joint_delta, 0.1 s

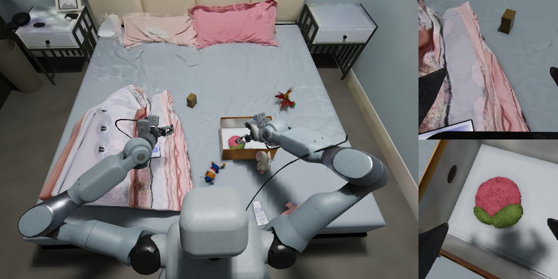R joints -94 -52 48 106 139 -28 -1, 540 -185 129, 42 31 -86, 40 -91 -13, 101. L joints 112 20 -101 -124 -140 30 -56, 543 215 288, 81 -12 -57, -13 -99 2, 101. Camera -92 5 1153, 53 -1 -85, -4 -100 -2

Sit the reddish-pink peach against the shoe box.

R477472495482516512492501
